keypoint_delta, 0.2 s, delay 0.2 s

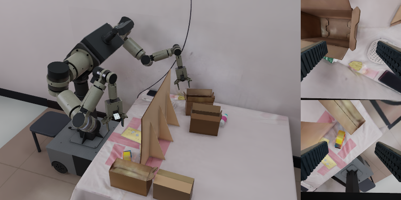R -191 943 1106, -2 100 -1, -90 -2 -44, 76. L 270 1114 1791, 22 97 -10, -98 22 -4, 76. Camera 1325, 0 56 83, 100 0 0

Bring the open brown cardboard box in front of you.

L501517485495499504496500488
